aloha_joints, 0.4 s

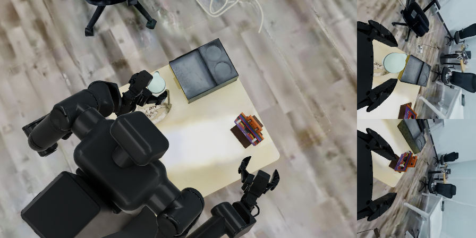R joints 32 -12 -22 -130 -6 38 30, 373 -333 206, 79 21 -58, 27 -96 1, 105. L joints 35 17 -2 -150 41 59 40, 309 204 212, 69 5 -72, 8 -100 1, 105. Camera 9 -213 1981, 14 14 -98, 69 -72 0
[0.617, 0.291, -0.042, -2.614, 0.709, 1.023, 0.700, 1.00, 0.567, -0.216, -0.386, -2.275, -0.103, 0.666, 0.532, 1.00]

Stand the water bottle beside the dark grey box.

[0.623, 0.327, -0.069, -2.570, 0.702, 0.961, 0.699, 1.00, 0.567, -0.216, -0.386, -2.275, -0.103, 0.666, 0.532, 1.00]
